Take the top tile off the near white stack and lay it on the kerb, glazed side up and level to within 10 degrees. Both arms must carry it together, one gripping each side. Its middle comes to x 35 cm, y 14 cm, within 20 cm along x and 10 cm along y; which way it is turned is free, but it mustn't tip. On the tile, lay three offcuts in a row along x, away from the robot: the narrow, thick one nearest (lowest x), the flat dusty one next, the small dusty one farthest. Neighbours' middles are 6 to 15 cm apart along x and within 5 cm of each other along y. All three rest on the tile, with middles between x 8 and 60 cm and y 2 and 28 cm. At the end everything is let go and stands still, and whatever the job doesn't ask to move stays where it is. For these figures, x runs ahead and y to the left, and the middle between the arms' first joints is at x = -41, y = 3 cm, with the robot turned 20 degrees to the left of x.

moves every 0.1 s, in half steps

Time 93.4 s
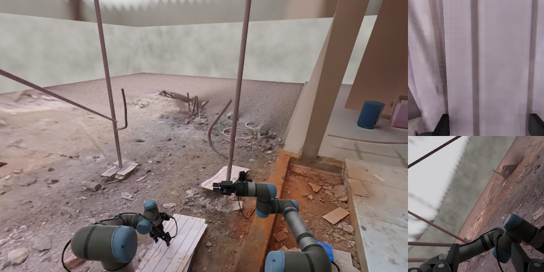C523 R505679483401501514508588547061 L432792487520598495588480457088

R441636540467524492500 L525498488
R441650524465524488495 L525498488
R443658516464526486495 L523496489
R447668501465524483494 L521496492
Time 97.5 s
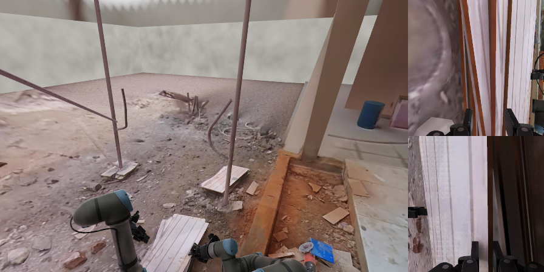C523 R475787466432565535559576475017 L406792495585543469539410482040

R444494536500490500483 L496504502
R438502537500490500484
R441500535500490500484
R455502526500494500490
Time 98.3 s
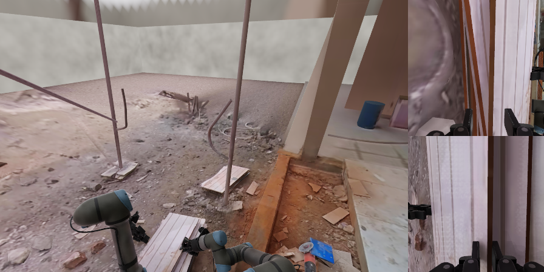C523 R461786475430565530561576479015 L406792496585543469539410482040

hold
L509500500502502499494
L519500502502502499494
L530500499502504499489
L536502496502504499494
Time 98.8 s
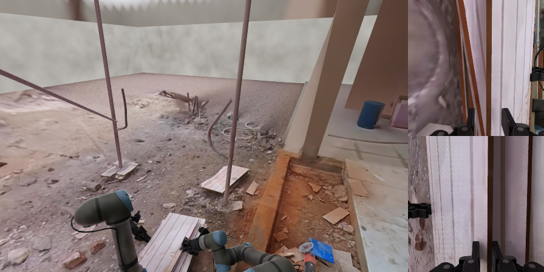C523 R461786475430565530561576479015 L408792496585542468538410481033

L530500492500502500494
L520500495
L510498497500500500471
L506498499502500499472
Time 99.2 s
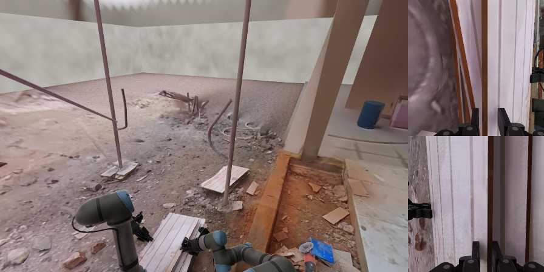C523 R461786474430565530561576479015 L412792495584542467538409480025

L502498499500500500475
L502496499500500500483
L502496499500500500483
L502496499500500500483
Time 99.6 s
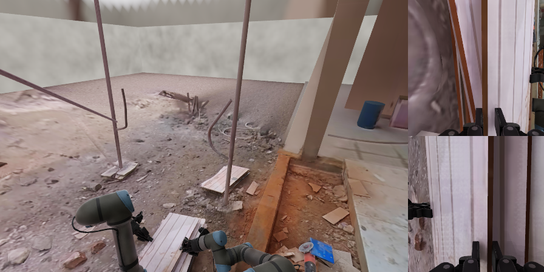C523 R461786474430565530561576479016 L412792495584542467538410480017

R502498508 L505494506
R504496513500498500490 L506492513
R511494528498498501490 L513482527
R515492535 L518478533
R524486540 L525466537496500502490
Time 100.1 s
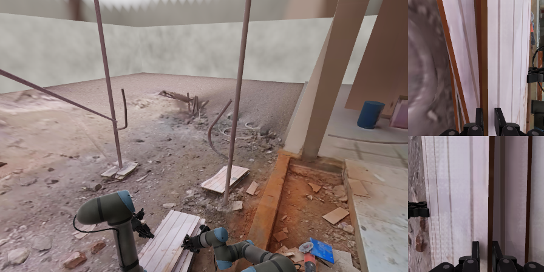C523 R464785479429565529561576479016 L414789500584543467538410480016

R527480538498500501490 L527460533
R529476533 L532452529
R528470531497500504490 L533448526497500499490
R523474520 L527458518
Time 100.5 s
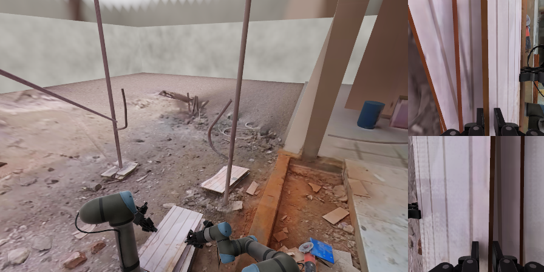C523 R469782485429565528561576477017 L419781505584543467538410481014

R514476515 L520470510
R505484506 L511486504
R500490504 L505492502
R498492501 L504496498
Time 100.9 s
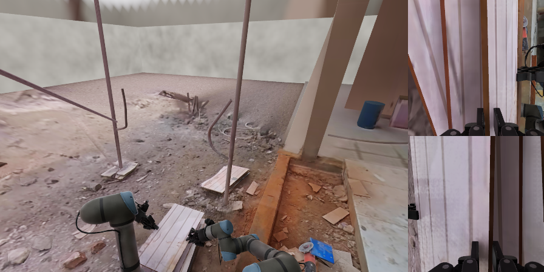C523 R471781486429565528560576477017 L420779506584542466538409482014

R498492501 L504498498
R498492501 L504498498
R498492501 L504498498
R498492501 L504498498
R498492501 L504498498
R498492501 L504498498
R498492501 L504498498
R498492501 L504498498
R498492501 L504498498
R498492501 L504498498
R506490499 L510496497
R514490497 L518496496
R538486495 L539492492
R555484494 L555492489498498501490
R580480490500498500490 L582488485
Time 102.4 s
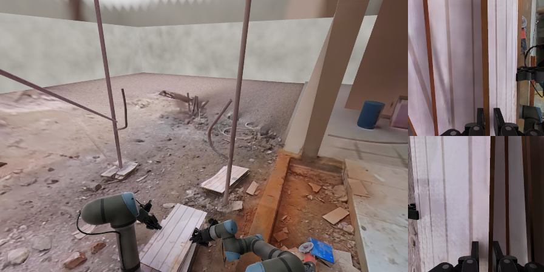C523 R478779485429565527560576477017 L428777505584542466538409483014

R594480488500496500490 L594486483500496500490
R605478487 L607486482
R607480488503496501490 L608488481
R609484487 L610492480500496500490
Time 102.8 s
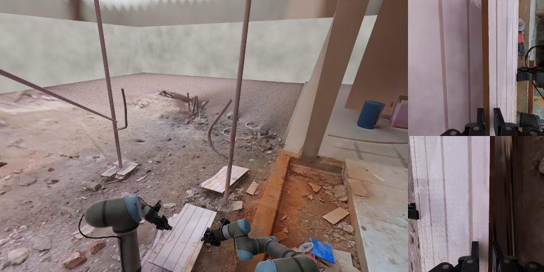C523 R494777483428565526561576478017 L443776502585542468539409483014

R609486487503496501490 L610494480
R609490487 L609496478
R609490487501496502490 L610498480500498500490
R611492486500496500490 L611498477500496500490
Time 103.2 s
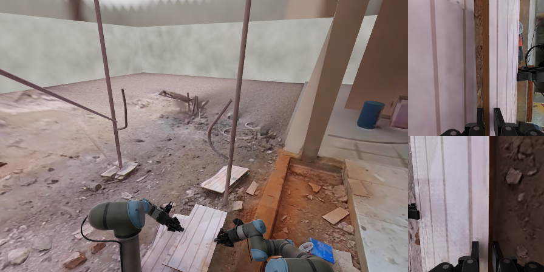C523 R517776480428564525561576479017 L465775498585542470539409484014

R611492486 L612498479
R609492487500496500490 L612498479500496500490
R609494487 L610500480
R609496487501496502490 L611502477498496501490
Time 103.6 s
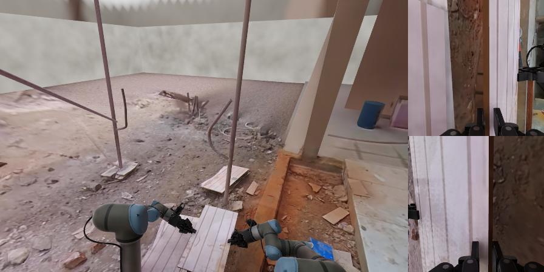C523 R537776478427565523562576480017 L485775495586543472540410484014

R608494485 L612502479
R609494487503496501490 L611502477500496500490
R609492487 L610500480
R607492488501494502490 L609500478499496498490
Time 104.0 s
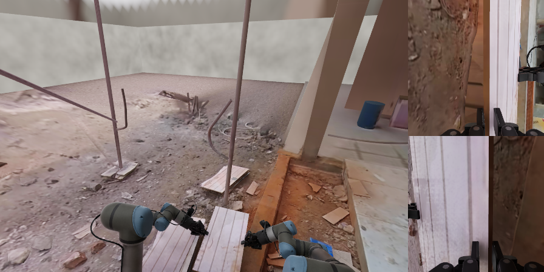C523 R557776475427564522562576482016 L505775491586543474540410485014

R610492489 L612500479
R610494489 L612500479499496498490
R610494489502498499490 L612500479
R601500489 L603506479500496500490
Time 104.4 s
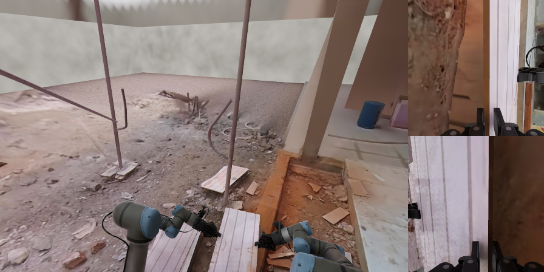C523 R574776473426564520562577483016 L522775488587542475540409486014

R595504490502496499490 L598512482
R582516489 L585522483
R574522493 L578528487
R559530494 L563532487
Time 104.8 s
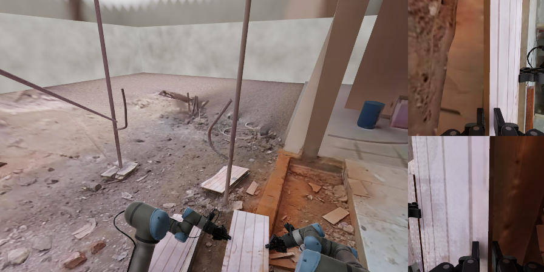C523 R591779470426565519562576484016 L539779485587542476540409487014

R553530494 L557532490
R534528497 L538530491
R521526498 L526528494
R505518502 L511520495
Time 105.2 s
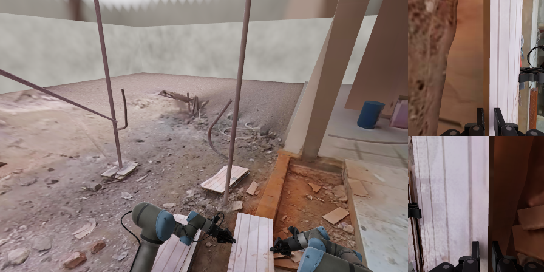C523 R598784470426565519563576484016 L545784484587542476540409487014

R503514501 L507516497
R498508501 L503508496
R497504499 L503504496
L503500496
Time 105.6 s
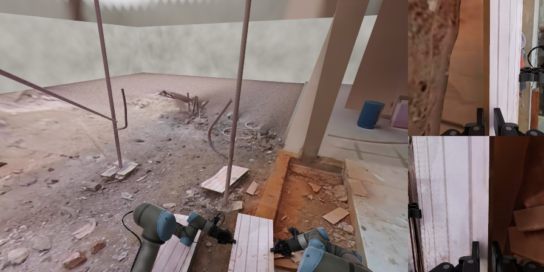C523 R598786470426565519563576484016 L546786484587542476541409487014

L503500496
L503500496
L503500496
L503500496
L503500496
L503500496
L503500496
L503500496
L503500496
L503498496
R498498501501500502523 L503498496500500500524
R498498501501500502523 L503500496500500500524
R498498501500500500523 L501500497500500500524
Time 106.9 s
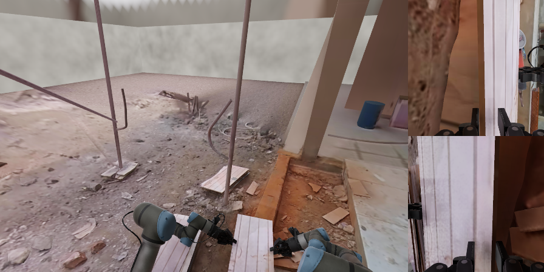C523 R598785470426564520562577485032 L546786484587543476541410487031

R501502497500500500513 L498498501500500500513
R512496497 L487496504
R520486495 L477490507
R533476495496506495510 L457476512500500500540
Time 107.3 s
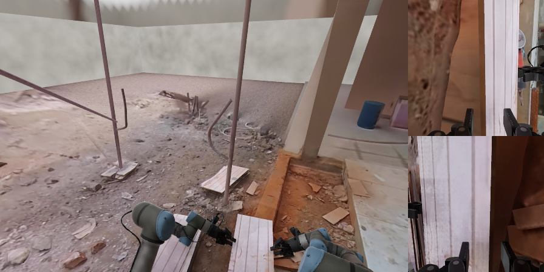C523 R599785469425564520562577484039 L544785484587543476541410487038

R540474496491512491510 L447464515500500500540
R540482505481532483509 L440448518500500500540
R535492512473546476500 L442438517500500500534
R527498514465556470500 L443432516502500499521
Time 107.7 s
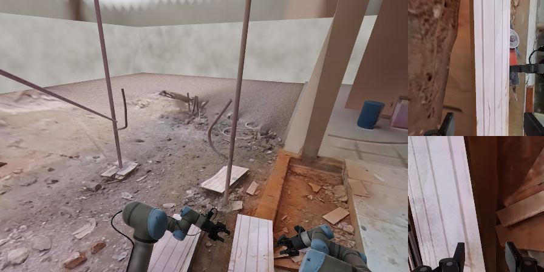C523 R606782470438575525565566462049 L533776487587542476541409487083

R525500515463556469500 L445432515502500499508
R525500515465558468500 L460448513
R525502515465558468500 L471464509
R526498516465558468500 L487486504
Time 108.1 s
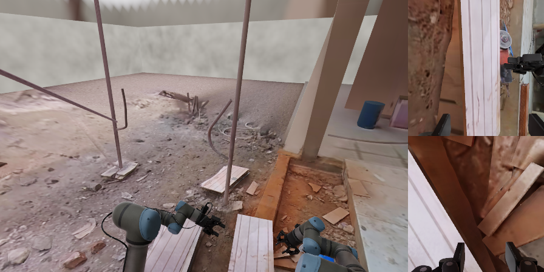C523 R611782472463590523555541427049 L527767489587542476540409487087

R526498516465558468500 L492492502
R526500516465558468500
R527502514465558468500
R524510513466554472500
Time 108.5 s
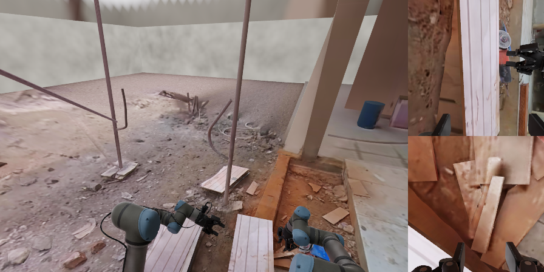C523 R615782475489599511530514405049 L526767489587542476540409487087

R521518512470550475500
R513546509481532483500
R509568505488518490500
R503570501
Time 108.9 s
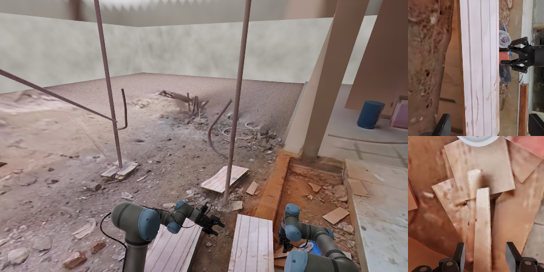C523 R617789476500600501512501401049 L526767489587542476540409487087

R502554499
R500526500
R500512500
hold
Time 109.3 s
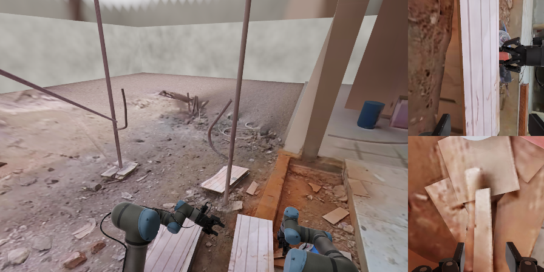C523 R617795476500600500511500401049 L526767489587542476540409487087

hold
R500520500
R498536501
R498550501
R498550501
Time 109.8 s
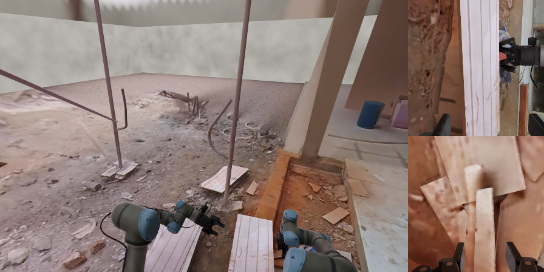C523 R617801476500600500511500401049 L526767489587542476540409487087

R500540500
R500528500
R500512500500500500489
R502506499500500500489
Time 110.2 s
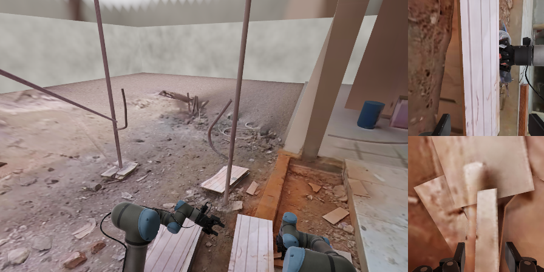C523 R617805477500600500511500401043 L526767489587542476540409487087

R501504497500500500460
R500500496500500500463
R499500498500500500464
R499496498500500500479
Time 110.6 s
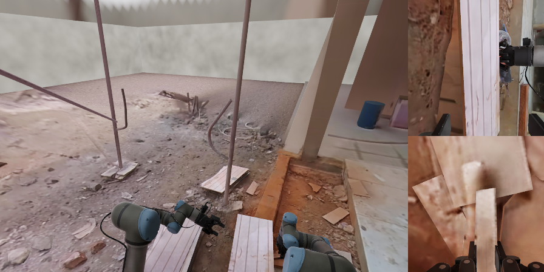C523 R617805476500600500511500401022 L526767489587542476540409487087

R500498500500500500479
R501498502500500500479
hold
hold
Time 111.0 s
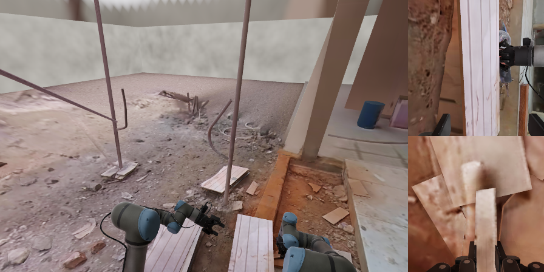C523 R617805476500600500511500401022 L526767489587542476540409487087

hold
R501488502
R501476502
R512454488
R523440478
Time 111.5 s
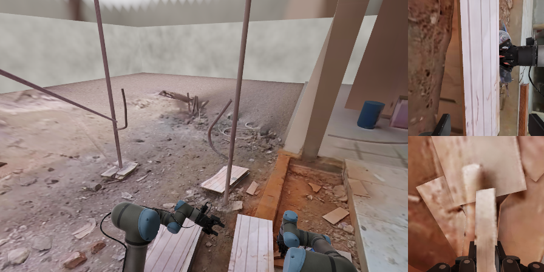C523 R618800475500600500511500401022 L526767489587542476540409487087

R538428459
R545430451
R534408461
R519390480
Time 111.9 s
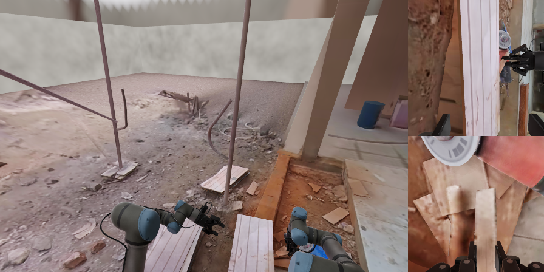C523 R625786468500600499511499401022 L526767489587542476540409487087

R482390495
R462408499
R418446500
R392472501
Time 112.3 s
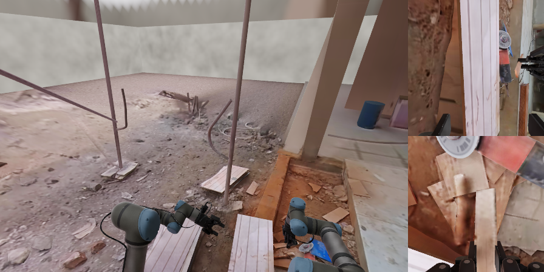C523 R616771468500600500511500401022 L526767489587542476540409487087

R367494500
R364500499
R362500500
R362502500
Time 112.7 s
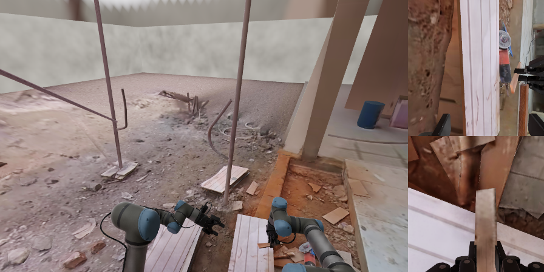C523 R591771468500600500511500401022 L526767489587542476540409487087

R365502501
R365504501
R399516502
R431532500
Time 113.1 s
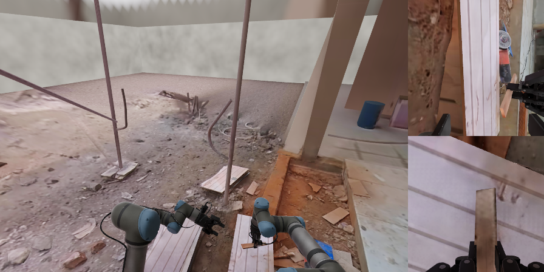C523 R570772469500600500511500401022 L526767489587542476540409487087

R474538501
R488538497
R501528497
R502520499
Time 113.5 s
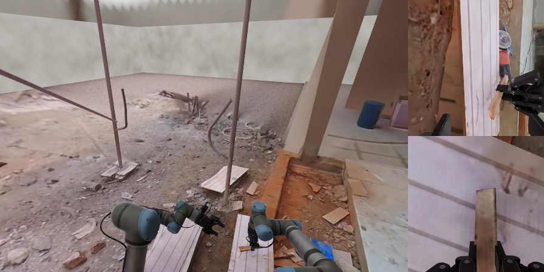C523 R567777469500600500511500401022 L526767489587542476540409487087

R502510499500500500523
R502506499500500500523
R504504498500500500523
R502500499500502500513
